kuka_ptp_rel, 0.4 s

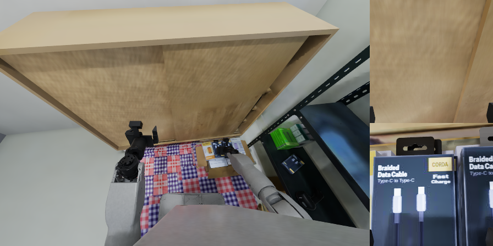R joints -7 -21 26 52 -33 -20 -1, 531 -280 -87, 53 10 -84, 7 -100 -7, 90. L joints -27 4 4 -138 5 41 0, 446 245 432, 94 -1 -35, -1 -100 0, 89. Torso joints -444. Base. Camera 160 58 932, 53 0 -85, 0 -100 0

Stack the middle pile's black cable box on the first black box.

R: PTP_REL {A1 -1.15, A2 1.32, A3 0.56, A4 -2.90, A5 0.48, A6 1.64, A7 0.35}
R: GRIP(90.0)
